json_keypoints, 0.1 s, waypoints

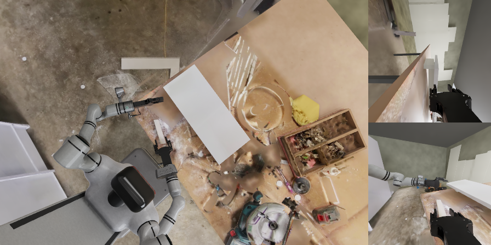R 237 77 49, 38 86 -34, 91 -41 0, 48. L 370 237 82, 88 -47 -8, 6 -5 100, 44. Camera 293 -31 1509, 6 7 -100, 75 -66 0
{"right": {"points": [191.2, -25.8, 89.6, 205.9, 91.2, 48.7, 268.3, 63.3, 48.6]}, "left": {"points": [263.9, 292.7, 91.6, 371.5, 234.9, 114.1, 367.5, 238.4, 49.9]}}

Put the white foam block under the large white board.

{"right": {"points": [191.1, -27.3, 85.0, 205.4, 89.7, 44.4, 267.5, 62.4, 44.3]}, "left": {"points": [263.5, 292.5, 91.7, 371.1, 234.7, 113.8, 367.1, 238.3, 50.1]}}
